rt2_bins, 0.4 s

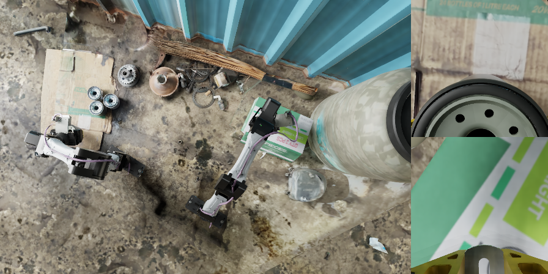R 509 -269 167, 35 -39 -85, -75 -66 0, 22. L -6 493 89, 31 18 -93, 51 -86 0, 66. Camera 244 -76 1467, 4 2 -100, 52 -85 0

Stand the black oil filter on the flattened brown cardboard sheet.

0 129 127 122 128 127 127 255 128 128 113 127 127 128 189
